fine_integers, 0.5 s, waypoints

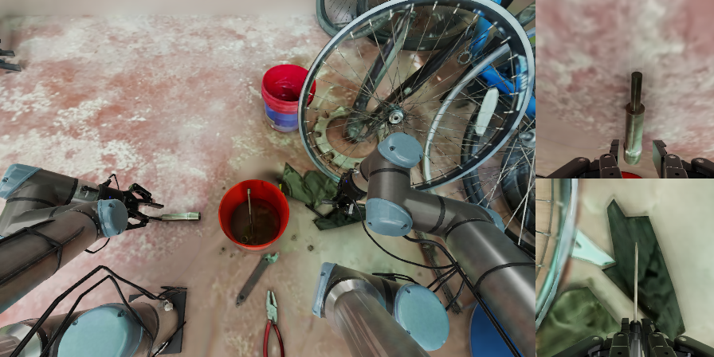R 300 -244 74, 2 11 -99, -99 17 0, 15. L 294 310 70, 0 -63 -78, 100 0 0, 38. Camera 63 11 743, 44 -6 -89, -6 -100 3
30042,-24360,7447,-19735,23321,1106,1497,29414,31011,6975,18273,18330,-6456,3799

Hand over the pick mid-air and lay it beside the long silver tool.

39918,-9922,16447,-20496,22072,1450,26,29376,31054,7080,18216,18241,-6447,3785
